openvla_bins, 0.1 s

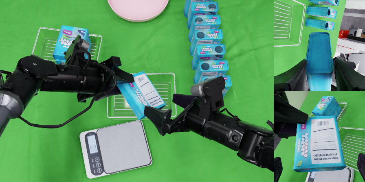R 60 28 771, -74 -32 59, 67 -24 70, 99. L -30 -19 796, 79 5 61, 55 -49 -68, 34. Camera 948, 0 -39 -92

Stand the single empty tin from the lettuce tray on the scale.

127 128 129 128 128 128 255 128 128 128 128 128 128 71
